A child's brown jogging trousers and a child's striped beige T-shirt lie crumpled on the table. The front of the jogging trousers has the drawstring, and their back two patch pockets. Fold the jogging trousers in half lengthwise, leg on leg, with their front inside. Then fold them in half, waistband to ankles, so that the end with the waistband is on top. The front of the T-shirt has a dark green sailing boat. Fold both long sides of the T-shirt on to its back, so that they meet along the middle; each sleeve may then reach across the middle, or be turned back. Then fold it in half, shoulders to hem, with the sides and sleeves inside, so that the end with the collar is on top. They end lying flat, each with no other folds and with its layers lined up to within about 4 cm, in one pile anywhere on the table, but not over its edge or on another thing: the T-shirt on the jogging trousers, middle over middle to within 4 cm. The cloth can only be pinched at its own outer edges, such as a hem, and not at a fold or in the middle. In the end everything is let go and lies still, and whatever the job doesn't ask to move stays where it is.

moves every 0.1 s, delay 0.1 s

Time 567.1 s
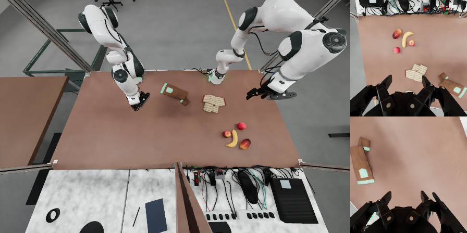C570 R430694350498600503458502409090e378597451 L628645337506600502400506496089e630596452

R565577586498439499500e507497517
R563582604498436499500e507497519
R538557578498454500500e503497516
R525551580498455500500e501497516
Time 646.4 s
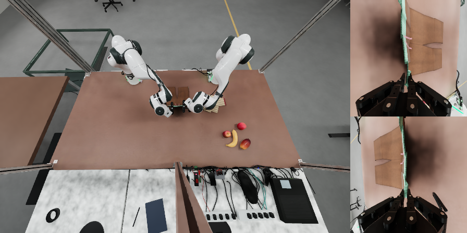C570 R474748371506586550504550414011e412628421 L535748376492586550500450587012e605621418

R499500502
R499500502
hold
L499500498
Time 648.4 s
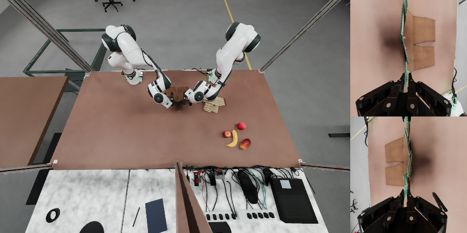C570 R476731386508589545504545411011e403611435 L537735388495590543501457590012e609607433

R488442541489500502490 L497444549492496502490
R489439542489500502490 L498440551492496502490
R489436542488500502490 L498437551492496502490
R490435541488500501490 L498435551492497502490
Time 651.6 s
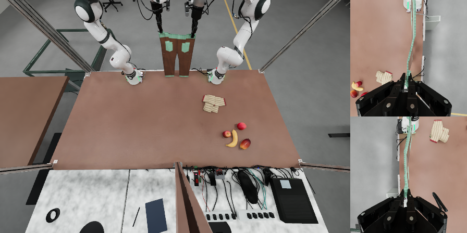C570 R469632487507600500503499400011e352597485 L534639485495600495497504600012e647606514

R503488516 L499485533505501501490
R503488514 L499485531505501501490
R503488514 L499485531505502501490
R504488512 L499485529505502502490
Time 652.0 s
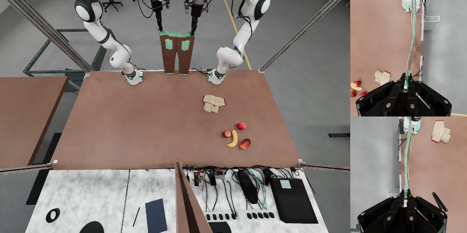C570 R469632492507600499503499400011e352597485 L534639490495600495496505600012e648607515

R504488511 L499485528505502502490
R504488508 L500486525505501502490
R504489508 L500486524505501501490
R505489508 L501486524505501501490
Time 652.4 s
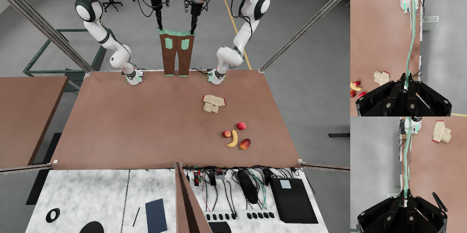C570 R469631496507600499503499400011e352597486 L534638493494600495496505600012e648607515

R505489508 L501486524505502501490
R505489507 L500486523505502502490
R505488506 L500486522506502502490
R505489504 L500486520506501502490
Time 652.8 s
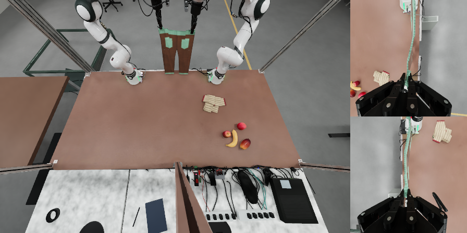C570 R468631498507600499503499400011e351597486 L534638495495600495497505600012e648607515

R505489502 L501486519505501502490
R505489501 L501486517505501501490
R505489501 L501486517505501501490
R506489501 L501486517505502501490
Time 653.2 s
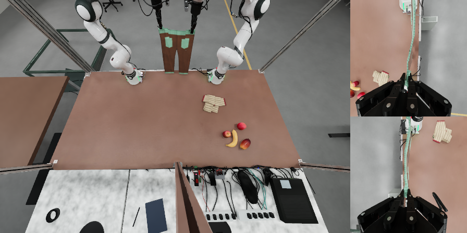C570 R468631498507600499503499400011e352597486 L534638496494600496496504600012e648607515

R506490501 L500486517505502502490
R507493500 L500488513504501501490
R506497499 L500491507503501501490
R505500499 L500495503
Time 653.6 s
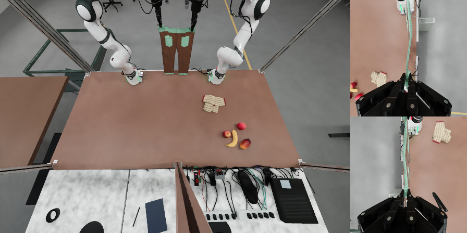C570 R469628499507600500502500400011e353597485 L534636500493600498498502600012e648607515

R503501498
hold
hold
R498499500
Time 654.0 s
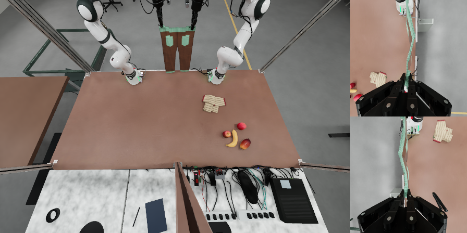C570 R470629499506600501502501400011e355596485 L534634500493600500497500600012e648607515

R498500500
R498500499
R498500498
R498500498
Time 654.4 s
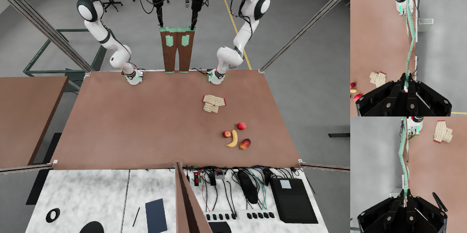C570 R470628499506600501502500400011e355596485 L534634500493600500497500600012e648607515

R498500498
R498500499
R498500499
R498500499
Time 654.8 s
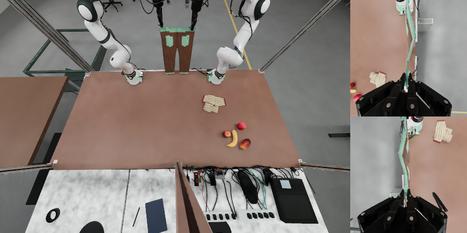C570 R470628499506600501502500400011e355596485 L534635500493600500497500600012e648607514

R498500499
R498501499
R498501499
R499502499
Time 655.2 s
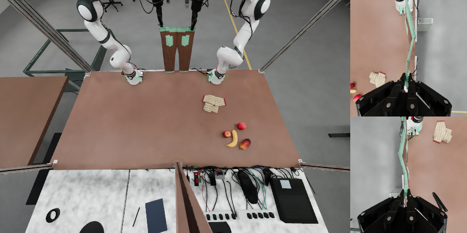C570 R470628499507600500502500400011e355596485 L534635501493600500498499600012e648607514

R499502499
R499503499
R499502499
R500502499
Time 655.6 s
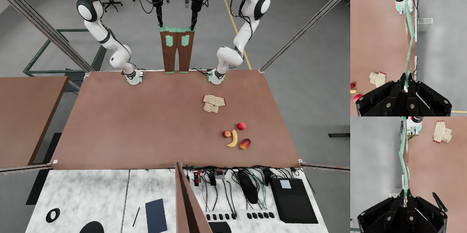C570 R470628499507600500502500400011e354596485 L534635501493600500498499600012e648607514

hold
hold
hold
hold
